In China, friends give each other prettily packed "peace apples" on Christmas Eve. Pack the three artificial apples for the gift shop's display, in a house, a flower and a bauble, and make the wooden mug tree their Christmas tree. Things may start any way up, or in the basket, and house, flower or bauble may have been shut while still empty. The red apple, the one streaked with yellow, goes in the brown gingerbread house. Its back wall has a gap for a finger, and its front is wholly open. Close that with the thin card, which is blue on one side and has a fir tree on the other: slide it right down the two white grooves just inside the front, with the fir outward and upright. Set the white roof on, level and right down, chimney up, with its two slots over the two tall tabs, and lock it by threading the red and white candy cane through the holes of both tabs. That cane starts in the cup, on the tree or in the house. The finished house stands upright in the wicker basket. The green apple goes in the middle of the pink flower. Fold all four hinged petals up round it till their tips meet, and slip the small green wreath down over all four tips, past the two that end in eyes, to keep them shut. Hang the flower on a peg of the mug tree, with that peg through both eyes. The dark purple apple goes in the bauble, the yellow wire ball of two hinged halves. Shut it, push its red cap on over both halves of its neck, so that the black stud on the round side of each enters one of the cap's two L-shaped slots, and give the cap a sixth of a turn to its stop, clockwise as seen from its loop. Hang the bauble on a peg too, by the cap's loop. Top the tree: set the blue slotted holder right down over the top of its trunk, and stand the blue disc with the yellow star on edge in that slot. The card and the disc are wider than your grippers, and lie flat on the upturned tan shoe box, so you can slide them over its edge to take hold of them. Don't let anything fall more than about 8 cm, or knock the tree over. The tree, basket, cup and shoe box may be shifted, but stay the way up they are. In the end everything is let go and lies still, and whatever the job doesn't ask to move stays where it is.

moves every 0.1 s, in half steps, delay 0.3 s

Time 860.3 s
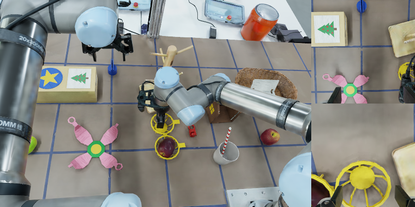C559 R534719360508600505494495600078 L483646372504600505599496510088

R494508530496444494500
R494508528496450494500
R497506524496458496500
R497506520498464496500
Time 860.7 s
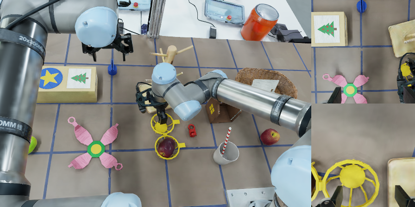C559 R533720364509599506467498594078 L483646372504600505599496510088

R497506516498472496500
R499506512498480498500
R500504508498488498500
R502504504500492500500
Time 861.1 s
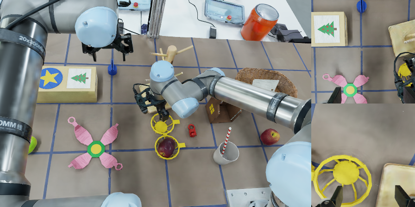C559 R532720367510599506451499587078 L483646372504600505599496510088

R502504504
R502504502
R502504500
hold
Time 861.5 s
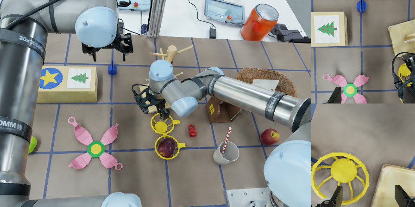C559 R532720368510599507447500585078 L483646372504600505599496510088

hold
hold
hold
hold
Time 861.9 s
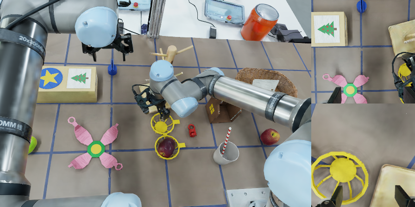C559 R532721368510599507446499584078 L483646372504600505599496510088

hold
R500510500500502498460
R500522500500502498460
R500528500500502500460
R498524500
R498516498500500500460
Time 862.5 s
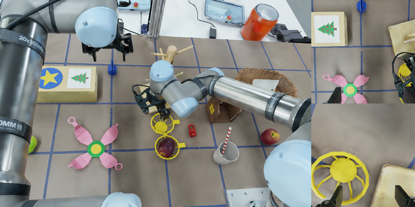C559 R533722368510599507447500585075 L483646372504600505599496510088

R498510498500500500472
R500504500500500500487
R500514500500500500487
R502526502500500500490
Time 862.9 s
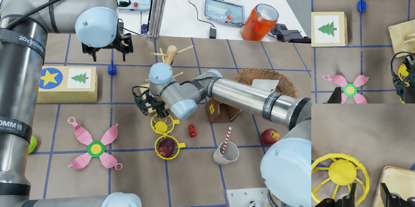C559 R533724368510599507447500585038 L483646372504600505599496510088

R504536502
R504542502
R506546502
R504540502
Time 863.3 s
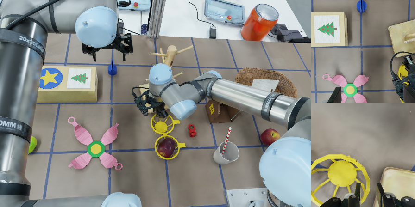C559 R533726368510599507447500585026 L483646372504600505599496510088

R504528502500500500474
R502518502500500500474
R502510502500500500474
R502504502
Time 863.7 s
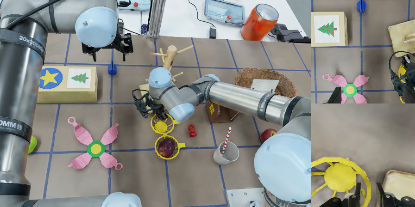C559 R533731368510599507447500585026 L483646372504600505599496510088

R500502502500500500481
R500500500500500500493
R500500500500500500493
R500500500500500500493
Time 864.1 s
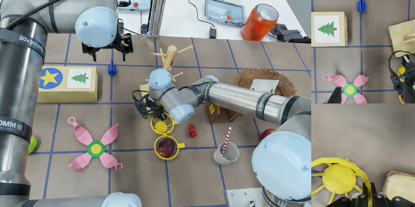C559 R533732368510599507447500585006 L483646372504600505599496510088

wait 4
R500488500512500503493
R500476502526500504493
R500472502530500504493
R500460502540500506493
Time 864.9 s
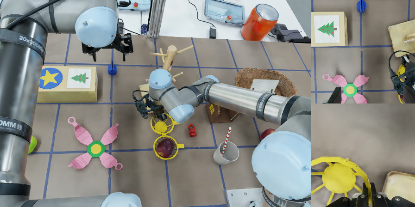C559 R533732368510599508447498585006 L483646372504600505599496510088

R498454500546500507493
R500458500542500506493
R500454498546500509493
R500452496548500509493
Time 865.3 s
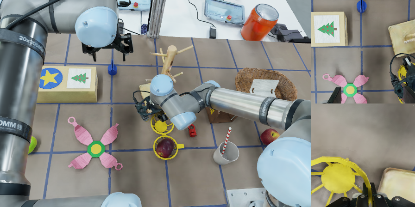C559 R533728369508597523447485584006 L483646372504600505599496510088

R500456494542500508493
R501454490544500509493
R501452488546500509493
R501458488542500506493
